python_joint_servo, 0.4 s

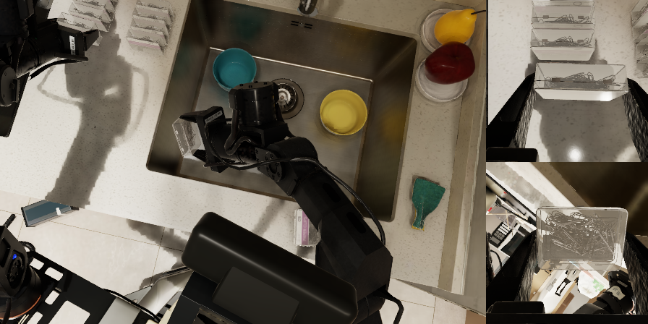R joints 52 146 -142 33 18 81, 331 189 263, -10 78 -61, -59 -54 -59, 66. L joints 26 92 -42 -34 -17 1, 411 469 292, 70 13 -70, 17 -98 -1, 67. Camera 241 33 903, 14 7 -99, 45 -89 0
right.servo_j([0.912, 2.544, -2.477, 0.578, 0.317, 1.411])
right.gripper.move(0.066)
left.servo_j([0.453, 1.603, -0.728, -0.598, -0.304, 0.014])
left.gripper.move(0.067)

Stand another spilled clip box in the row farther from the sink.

right.servo_j([0.907, 2.507, -2.314, 0.371, 0.445, 1.605])
right.gripper.move(0.055)
left.servo_j([0.463, 1.801, -0.618, -1.062, -0.303, -0.052])
left.gripper.move(0.054)
